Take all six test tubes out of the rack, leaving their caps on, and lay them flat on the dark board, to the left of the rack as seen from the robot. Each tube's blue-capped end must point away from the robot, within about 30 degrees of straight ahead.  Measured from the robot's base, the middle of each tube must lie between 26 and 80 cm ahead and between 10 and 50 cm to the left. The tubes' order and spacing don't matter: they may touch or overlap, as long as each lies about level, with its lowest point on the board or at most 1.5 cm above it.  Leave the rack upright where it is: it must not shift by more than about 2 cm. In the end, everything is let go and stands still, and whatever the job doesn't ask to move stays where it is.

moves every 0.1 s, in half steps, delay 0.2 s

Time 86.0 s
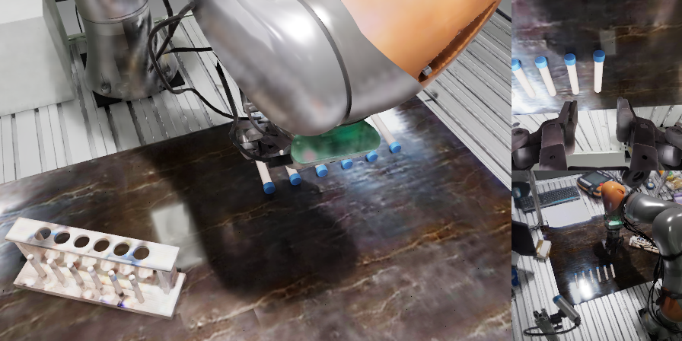C549 R509620366487587548597500526038e461496390

hold
hold
hold
hold
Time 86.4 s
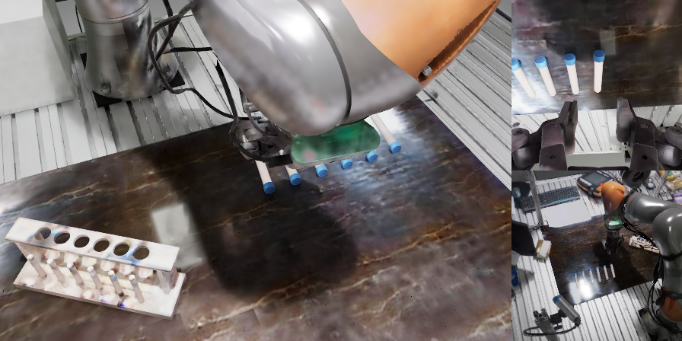C549 R509620366487587548597500526038e461496390

hold
hold
hold
hold
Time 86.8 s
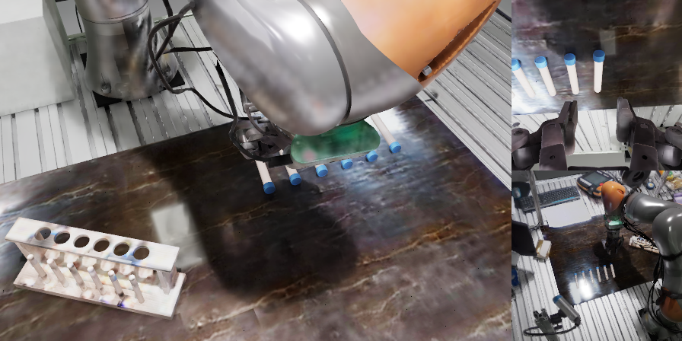C549 R509620366487587548597500526038e461496390

done
